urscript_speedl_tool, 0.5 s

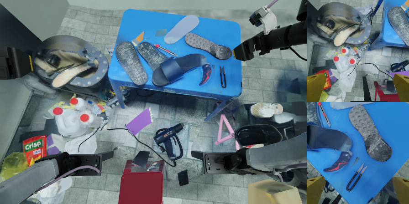R 336 434 338, -35 85 41, 83 7 55, 94. L -353 297 182, -1 87 49, 100 2 -2, 94. Camera 609, 0 96 28, 100 -1 0

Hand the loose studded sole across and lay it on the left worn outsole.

speedl(in_tool([0.018, 0.060, 0.125, 0.26, 0.07, -0.37]), a=5) # right
rq_move(0) # right
speedl(in_tool([0.000, 0.000, 0.000, 0.00, 0.00, 0.00]), a=5) # left
rq_move(0) # left
